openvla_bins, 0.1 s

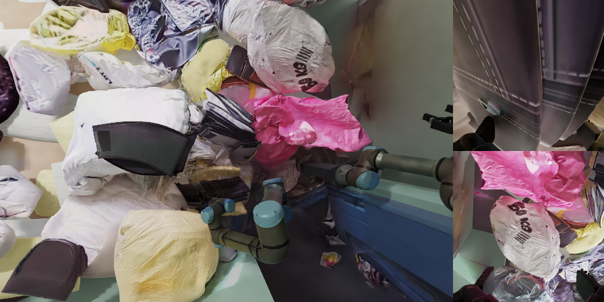R 709 -133 721, -24 -48 84, -94 32 -8, 88. L -200 336 1393, -70 11 70, 7 99 -8, 87. Camera 1496, 10 4 -99

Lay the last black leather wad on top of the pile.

128 128 128 128 128 128 255 129 125 126 133 128 129 255
